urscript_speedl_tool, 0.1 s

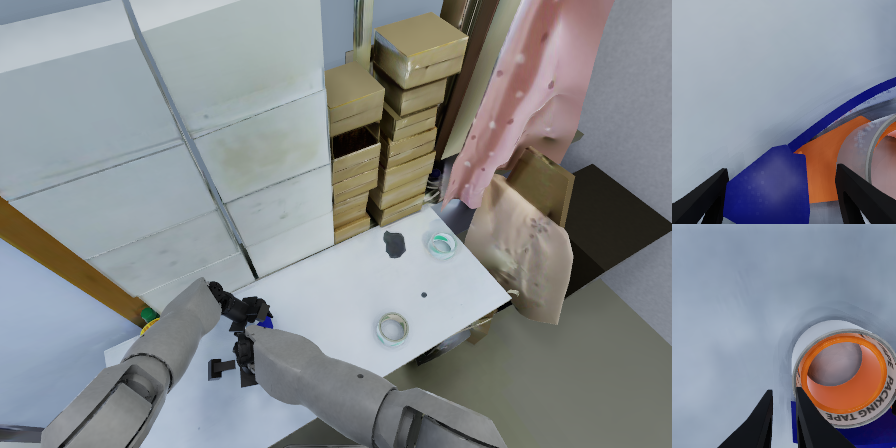R -208 940 178, -19 98 -5, -22 0 98, 14. L -199 982 309, 62 77 -17, -24 -1 -97, 64. Base. Camera 1031, 1 82 57, 100 -1 0

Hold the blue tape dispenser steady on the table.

speedl(in_tool([0.018, -0.006, 0.003, 0.04, 0.02, -0.02]), a=5) # right
rq_move(213) # right
speedl(in_tool([-0.003, -0.009, 0.012, 0.03, 0.01, 0.02]), a=5) # left
rq_move(70) # left
set_base([0.000, 0.000, 0.00])
